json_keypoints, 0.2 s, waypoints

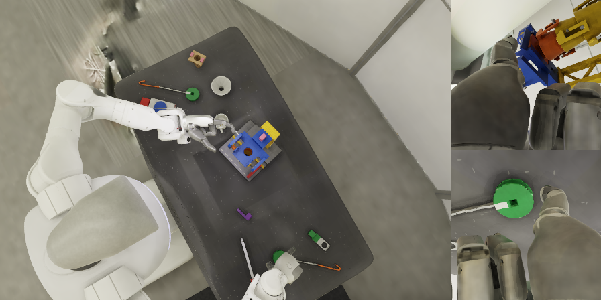R 454 -396 50, -3 -17 -99, -99 10 1, 83, tips -59 -51 198, -59 -148 197, -23 -77 97, -4 -81 91, 15 -88 82. L 476 100 214, 23 -97 -5, 97 23 -9, 83, tips -56 52 200, -55 150 198, -21 75 100, -1 76 94, 18 83 84. Camera 385 -87 1322, 8 14 -99, 87 -50 0
{"right": {"points": [457.8, -376.0, 168.1, 505.5, -401.2, 49.2, 403.4, -390.4, 50.3], "thumb": [-59.4, -50.7, 198.3], "index": [-58.5, -147.7, 196.7], "middle": [-23.1, -77.4, 96.7], "ring": [-3.6, -80.5, 90.8], "little": [15.5, -87.7, 82.0]}, "left": {"points": [448.4, 217.0, 219.8, 525.9, 112.5, 209.2, 426.5, 88.3, 218.1], "thumb": [-55.8, 52.3, 199.8], "index": [-55.4, 149.9, 198.1], "middle": [-20.6, 75.4, 100.5], "ring": [-1.0, 76.1, 94.2], "little": [18.2, 82.8, 84.5]}}

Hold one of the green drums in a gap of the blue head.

{"right": {"points": [456.9, -377.9, 163.5, 504.0, -401.8, 44.4, 403.2, -391.9, 45.6], "index": [-58.6, -147.8, 196.7]}, "left": {"points": [448.5, 217.0, 219.7, 527.4, 112.8, 209.0, 424.9, 88.0, 218.3], "thumb": [-55.7, 52.5, 199.8], "index": [-55.3, 149.6, 198.1]}}
